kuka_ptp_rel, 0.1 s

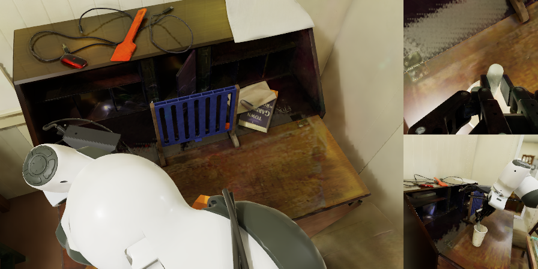R joints 15 -12 1 -153 -43 154 -96, 461 101 147, 37 -20 -91, -51 -86 -2, 19. Camera -4 4 908, 55 -20 -81, -34 -94 0

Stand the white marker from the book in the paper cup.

PTP_REL {A1 -0.03, A2 0.07, A3 0.00, A4 0.08, A5 -0.05, A6 0.17, A7 0.10}
GRIP(5.0)
